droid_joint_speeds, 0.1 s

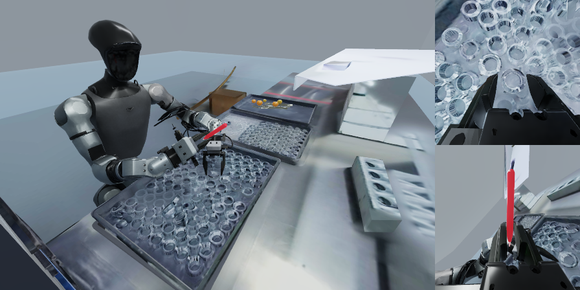R joints -49 -4 -6 6 62 52 32, 335 60 235, 35 90 27, 66 -3 -75, 11. L joints -43 42 -17 -10 -3 62 -59, 318 111 56, 33 -53 -78, -85 -53 1, 49. Camera 641 -338 509, -48 71 -52, 82 57 0

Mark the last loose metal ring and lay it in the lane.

[0.00, 0.00, 0.00, 0.00, 0.00, 0.00, 0.00, 1.00, -0.19, 0.19, 0.15, -0.38, -0.05, 0.51, -0.16, 0.41]
